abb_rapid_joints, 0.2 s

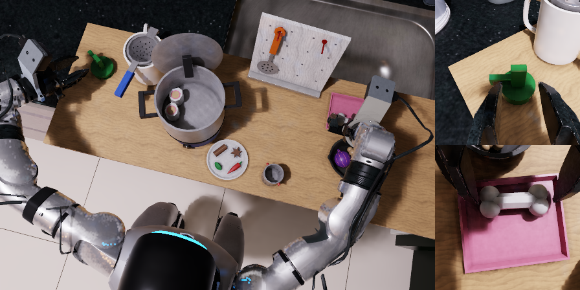R joints -92 -56 66 57 80 73 7, 401 -265 32, 49 2 -87, 1 100 2, 77. L joints -57 88 -88 47 -103 -12 -68, 337 348 89, 80 -49 -35, -52 -85 1, 36. Camera 66 -52 848, 24 7 -97, 29 -96 0
T_ROB_R: MoveAbsJ [-91.5,-56.0,65.8,56.5,79.6,73.5,6.9], vmax, fine, tool0;
T_ROB_R: g_MoveTo 76.9;
T_ROB_L: MoveAbsJ [-56.7,87.9,-87.7,47.5,-103.3,-11.8,-67.8], vmax, fine, tool0;
T_ROB_L: g_MoveTo 35.8;

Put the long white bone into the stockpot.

T_ROB_R: MoveAbsJ [-91.8,-55.8,66.8,56.6,78.3,73.0,7.6], vmax, fine, tool0;
T_ROB_R: g_MoveTo 36.4;
T_ROB_L: g_MoveTo 36.5;
